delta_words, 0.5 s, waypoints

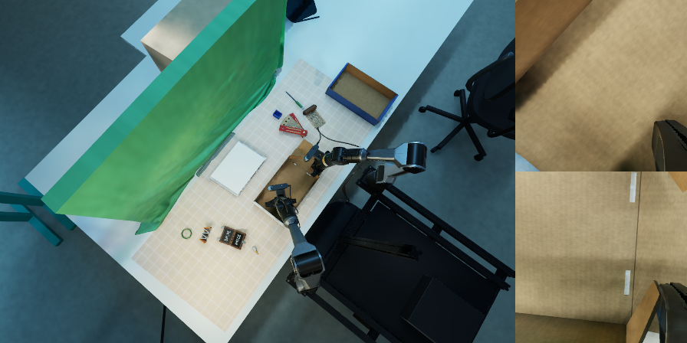R 278 1155 271, -25 97 2, 58 13 80, 0. L 110 1203 107, -2 98 18, 99 0 12, 0. Camera 1218, 0 98 21, 100 0 0

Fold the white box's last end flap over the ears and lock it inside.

R right 25 up 50 away 52 ccw 15 tipleft 4 L right 1 down 9 near 1 tipaway 0
